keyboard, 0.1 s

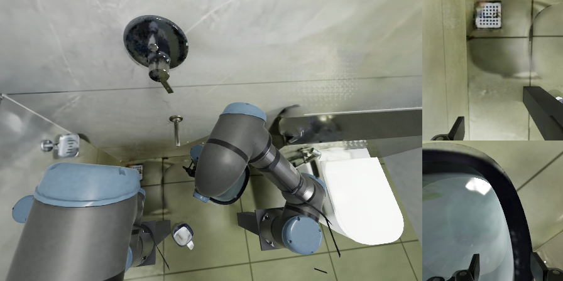R 17 1092 224, 11 99 -2, -83 10 55, 58. L -470 858 -7, 0 100 0, 99 0 10, 87. Camera 1457, 6 94 35, 100 -6 0

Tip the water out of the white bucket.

R> f1 w2
